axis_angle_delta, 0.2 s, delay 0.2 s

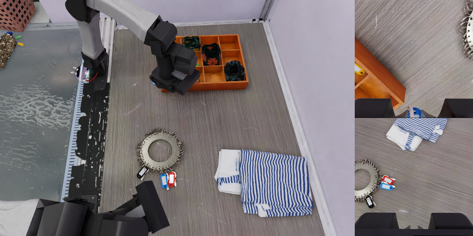R 202 -314 187, 52 19 -83, 34 -94 -1, 12. L 263 154 101, 4 -4 -100, -67 -75 0, 18. Camera 291 -361 832, 3 45 -89, 100 -7 0

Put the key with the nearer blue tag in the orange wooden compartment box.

right gripper: 1.2
left position: 3.1 3.7 1.0; rotation: -0.07 -0.10 0.99 22.4; gripper: 0.0
